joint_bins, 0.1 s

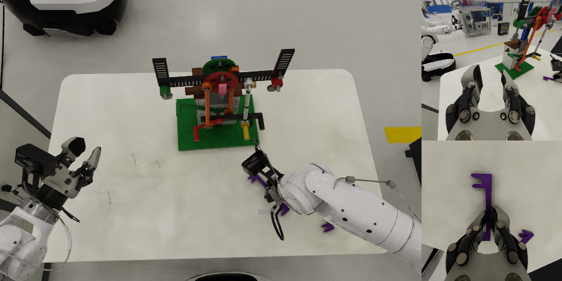R joints 131 50 -157 -103 -39 19 72, 396 -134 13, 21 16 -96, 60 -80 0, 10. L joints 60 4 -24 -115 16 -2 31, 458 306 260, 86 -51 -4, -51 -86 0, 40. Camera 186 53 897, 39 -2 -92, -6 -100 0

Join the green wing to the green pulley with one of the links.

130 127 129 125 129 129 131 0 128 128 128 128 128 128 128 82
